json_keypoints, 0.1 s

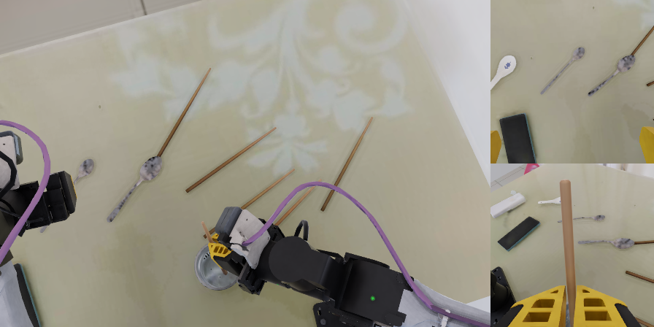R 154 18 249, 48 75 -45, 78 -60 -17, 4. L 275 277 298, 44 1 -90, 2 -100 0, 93. Camera 51 -4 1060, 26 -5 -96, -20 -98 0
{"right": {"points": [96.6, -72.3, 302.4, 144.9, 25.4, 250.7, 163.5, 11.2, 246.7]}, "left": {"points": [222.5, 275.7, 405.9, 276.1, 220.1, 298.0, 274.3, 333.1, 298.1]}}

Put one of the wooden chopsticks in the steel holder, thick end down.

{"right": {"points": [95.1, -71.4, 269.1, 146.1, 26.8, 221.5, 161.8, 15.0, 218.2]}, "left": {"points": [222.5, 275.7, 405.9, 276.0, 220.1, 298.1, 274.3, 333.0, 298.2]}}
